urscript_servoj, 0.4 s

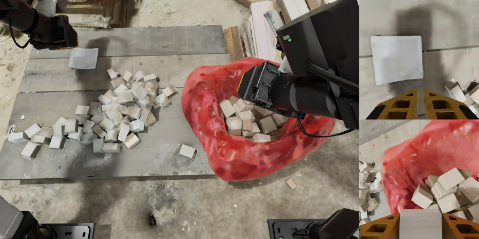R joints 35 71 63 -48 10 49, 277 -148 195, 55 17 -82, -19 -93 -32, 34. L joints 3 119 99 -49 15 0, 485 291 105, 36 -24 -90, -4 -97 24, 4. Camera 57 9 554, 40 -1 -91, -2 -100 1
servoj([0.6142, 1.2456, 1.1063, -0.8444, 0.1804, 0.8489]) # right
rq_move(162) # right
servoj([0.0509, 2.0702, 1.7349, -0.8628, 0.2623, -0.0072]) # left
rq_move(245) # left

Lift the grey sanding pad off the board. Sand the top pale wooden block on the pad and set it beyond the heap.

rq_move(174) # right
rq_move(255) # left
